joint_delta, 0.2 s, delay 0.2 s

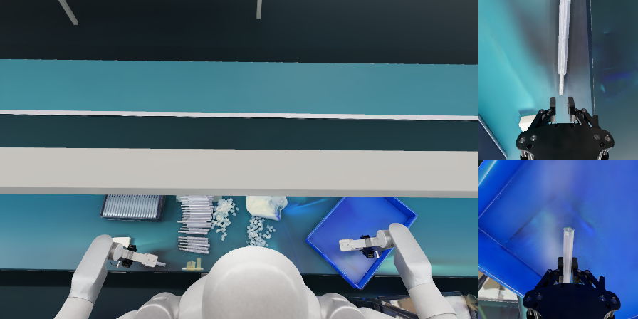R joints -74 75 48 -106 -12 0 67, 225 -498 51, 1 1 -100, 100 6 1, 12. L joints 76 66 -49 -114 21 -6 -68, 185 474 38, 0 0 -100, -98 20 0, 18. Camera 67 26 1244, 43 0 -90, 1 -100 0

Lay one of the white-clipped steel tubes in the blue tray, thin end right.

R535521422524497506459488 L474505558494523518521501
